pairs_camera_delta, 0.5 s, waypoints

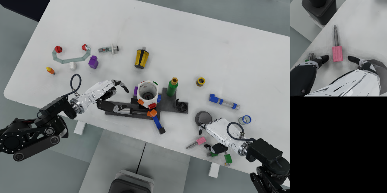R 211 156 725, -36 42 84, -36 -89 29, 38, tips 0 98 197, -1 167 206, -11 117 143, -31 122 144, -48 129 144. L -67 6 681, 87 25 43, 14 -95 27, 44, tips 26 95 198, 28 168 208, 31 119 145, 50 121 142, 66 128 140. Camera 760, -2 -27 -96

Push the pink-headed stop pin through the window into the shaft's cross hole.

R: position x=-1 y=+3 z=+4 rotation rx=-0.2 ry=-0.1 rz=+0.0 grip=-38 thumb thumb_x=+0 thumb_y=+8 thumb_z=-1 index index_x=+0 index_y=-8 index_z=-2 | L: position x=+0 y=+0 z=+0 grip=+5 thumb thumb_x=+0 thumb_y=+0 thumb_z=+0 ring ring_x=+0 ring_y=+0 ring_z=+0
